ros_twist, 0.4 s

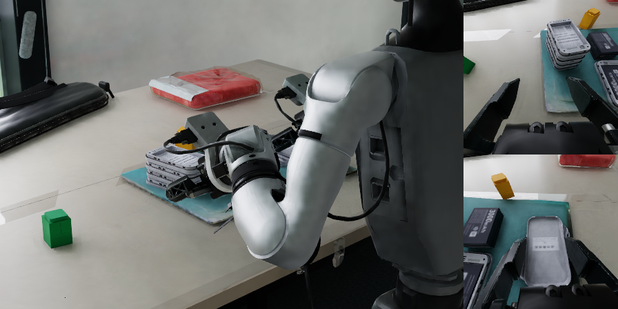R 363 -109 31, 80 9 -59, 11 -99 -1, 59. L 276 161 50, 83 0 -55, 0 -100 1, 74. Camera -626 849 550, 71 -60 -37, -65 -76 0

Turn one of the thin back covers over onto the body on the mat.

right_twist: {linear: {x: -0.003, y: 0.004, z: 0.047}, angular: {x: 0.14, y: -0.01, z: 0.01}}
right_gripper: {position: 0.048}
left_twist: {linear: {x: 0.007, y: -0.040, z: 0.038}, angular: {x: -0.40, y: -0.04, z: -0.07}}
left_gripper: {position: 0.075}
